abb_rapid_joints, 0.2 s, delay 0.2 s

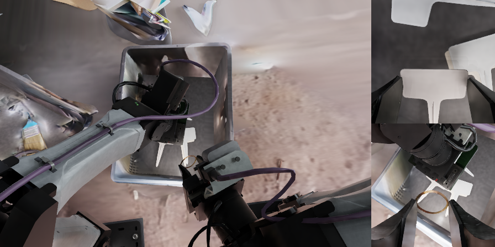R joints 105 61 55 -58 74 66, 99 1 264, 90 36 -25, 36 -93 -6, 31. L joints -40 87 48 -27 -8 -19, 240 48 61, 40 -14 -91, -33 -94 0, 62. Camera -5 24 720, 37 -5 -93, -13 -99 0
T_ROB_R: MoveAbsJ [105.1,61.0,55.2,-57.6,73.9,66.4], vmax, fine, tool0;
T_ROB_R: g_MoveTo 30.5;
T_ROB_L: MoveAbsJ [-39.6,86.8,47.7,-27.3,-8.3,-18.6], vmax, fine, tool0;
T_ROB_L: g_MoveTo 61.6;

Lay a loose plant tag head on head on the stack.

T_ROB_R: g_MoveTo 23.9;
T_ROB_L: MoveAbsJ [-44.0,91.0,57.9,-37.3,-13.9,-33.5], vmax, fine, tool0;
T_ROB_L: g_MoveTo 20.6;
